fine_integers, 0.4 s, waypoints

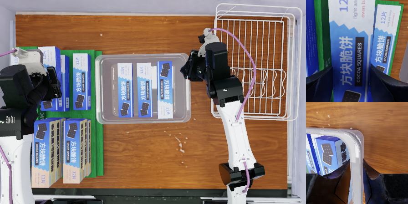R 561 -110 109, 44 39 -81, 3 -90 -42, 17. L 496 349 179, 54 7 -84, 7 -100 -3, 52. Camera 452 8 971, -2 0 -100, 2 -100 0
56117,-10952,10933,-26335,927,-6197,1717,49620,34856,17940,-29612,-937,-8689,5198

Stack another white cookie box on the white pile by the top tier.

56120,-11035,10642,-26504,1023,-6162,0,49638,35920,17168,-29950,-440,-8999,1042
